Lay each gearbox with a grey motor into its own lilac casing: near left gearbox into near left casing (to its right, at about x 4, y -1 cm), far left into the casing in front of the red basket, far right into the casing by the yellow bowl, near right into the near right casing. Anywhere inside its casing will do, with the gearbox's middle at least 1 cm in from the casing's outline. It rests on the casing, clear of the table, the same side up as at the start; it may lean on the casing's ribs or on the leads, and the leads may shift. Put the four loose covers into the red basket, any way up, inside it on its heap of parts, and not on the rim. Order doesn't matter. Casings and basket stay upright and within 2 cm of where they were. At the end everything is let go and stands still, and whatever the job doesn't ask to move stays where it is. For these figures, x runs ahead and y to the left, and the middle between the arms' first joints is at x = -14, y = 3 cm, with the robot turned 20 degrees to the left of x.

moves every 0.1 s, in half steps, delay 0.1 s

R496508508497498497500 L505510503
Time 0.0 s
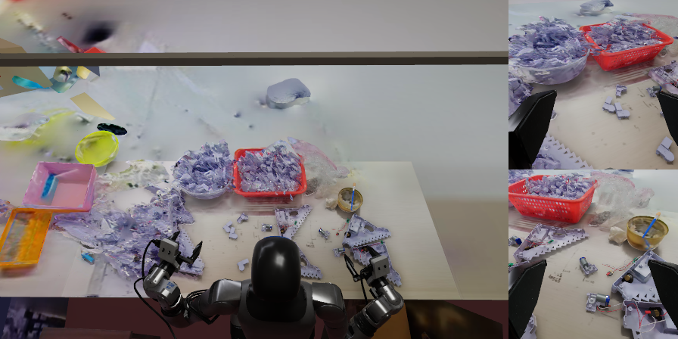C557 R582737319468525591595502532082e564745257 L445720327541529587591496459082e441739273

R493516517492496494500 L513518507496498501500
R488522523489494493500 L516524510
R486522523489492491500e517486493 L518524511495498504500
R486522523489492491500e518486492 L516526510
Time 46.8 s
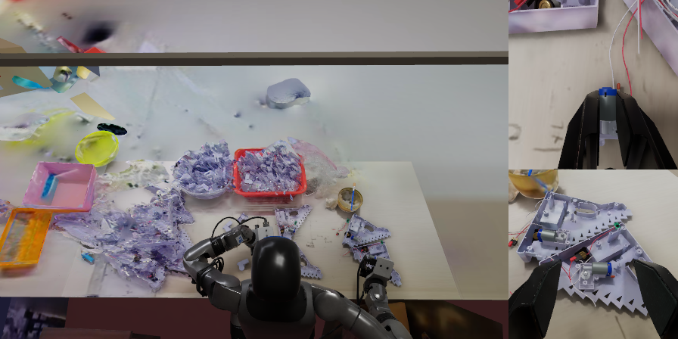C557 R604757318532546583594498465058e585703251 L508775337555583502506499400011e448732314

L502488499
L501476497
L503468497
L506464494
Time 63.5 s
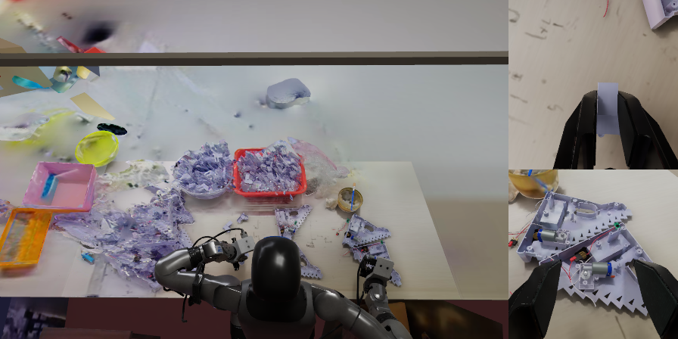C557 R604757318532546583594498465058e585703251 L488765324543589516534501406015e434711301

hold
hold
L502494512502496499490
L503492524501494497490
L504490532503492497490
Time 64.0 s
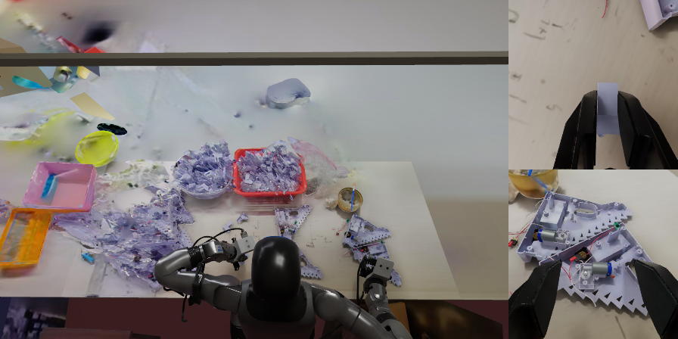C557 R604757318532546583594498465058e585703251 L489765325543589516535500406015e434711301

L503490535503490497490
L505490534503490497490
L505488536503490497490
L503488537503490497490
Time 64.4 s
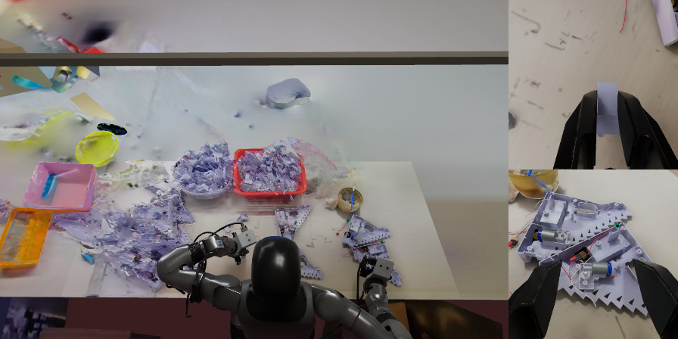C557 R604757318532546583594498465058e585703251 L490763330544588520539501408015e435712303

L502490533504490499490
L502490533504490499490
L505488534505488496490
L503488537505488496490
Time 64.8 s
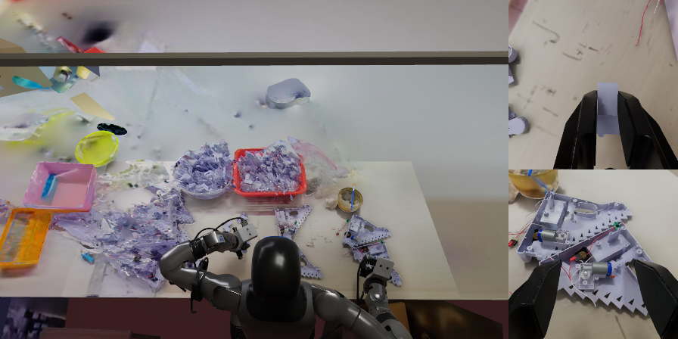C557 R604757318532546583594498465058e585703251 L491762335544587523543502410015e436714306

L504486539507486496490
L506486538507486496490
L504486539506486494490
L504488532505490496490
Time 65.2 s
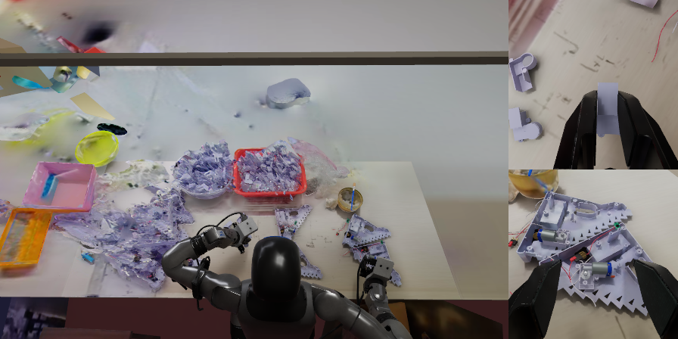C557 R604757318532546583594498465058e585703251 L492760340544585529550504413015e437715308

L505486534505488496490
L505484536507486496490
L503486537506486494490
L504484539508486493490
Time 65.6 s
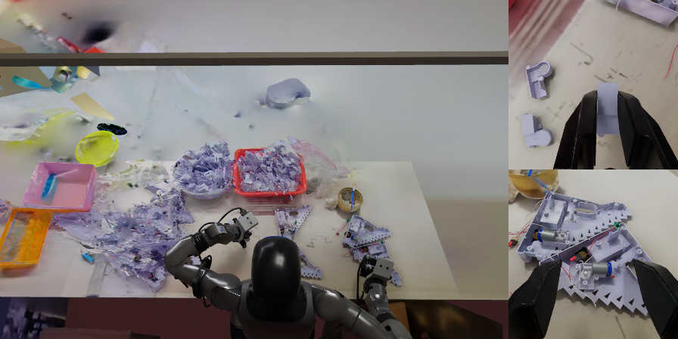C557 R604757318532546583594498465058e585703251 L492759345543584534556505417015e439716310

L507482542508484493490e511518513
L508482537508486493490e512518513
L506482534506486494490
L499482538509484495490
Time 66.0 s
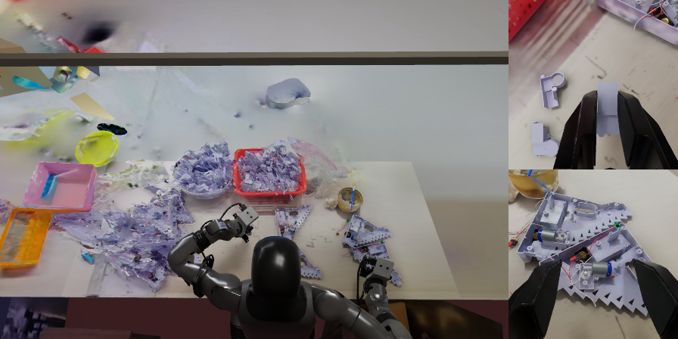C557 R604757318532546583594498465058e585703251 L493757351543581540562505422015e440718312

L506482538509484495490
L504480541509484495490
L508478539508484493490
L503484530506488494490
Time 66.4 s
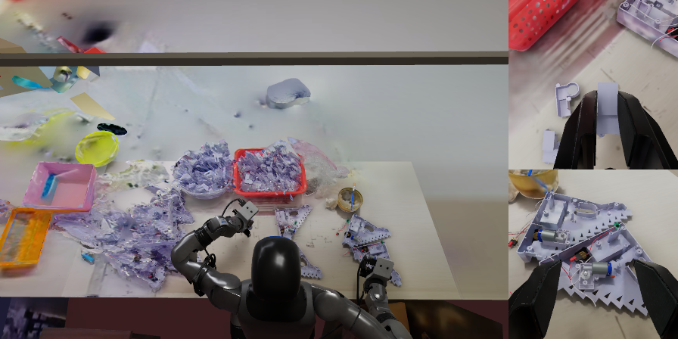C557 R604757318532546583594498465058e585703251 L494756357540579547569507428015e442720314

L503484530506488494490
L505482536508486493490
L506480540510484493490
L506480540510484493490
